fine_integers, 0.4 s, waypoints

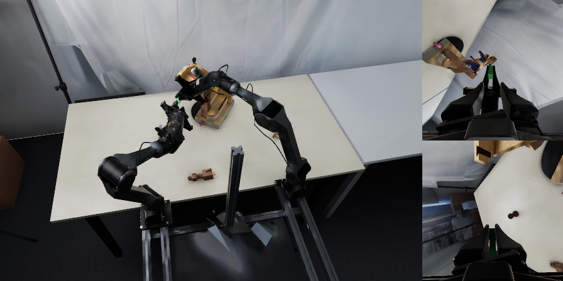R 405 125 267, 36 68 -64, -24 -60 -76, 11. L 318 138 291, 97 -18 -17, 24 60 76, 31. Camera -560 166 1146, 62 -12 -78, -18 -98 0
40517,12464,26741,-22364,4743,-2885,1112,31790,13829,29057,8954,15255,5098,3063

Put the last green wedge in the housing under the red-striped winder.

40122,12416,27081,-22319,4785,-2750,0,32082,13564,29014,9087,15077,5183,3014
